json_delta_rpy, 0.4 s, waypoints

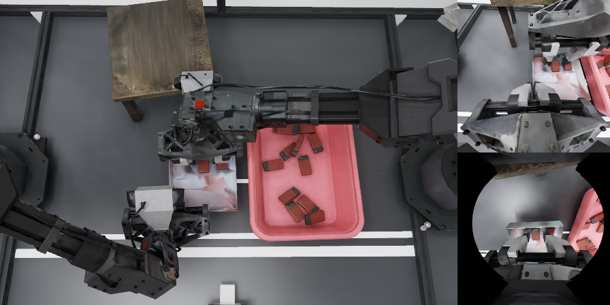R 37 45 56, -9 -3 -100, 5 -100 2, 34. L -30 110 54, 75 4 -66, 5 -100 0, 2. Camera -172 0 795, 29 -1 -96, 0 -100 1

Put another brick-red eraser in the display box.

{"right": {"position": {"x": 4.2, "y": -5.1, "z": 53.8}, "rotation": {"roll": 1.3, "pitch": -0.4, "yaw": 3.2}, "grip": 0.43}, "left": {"grip": 0.00}}
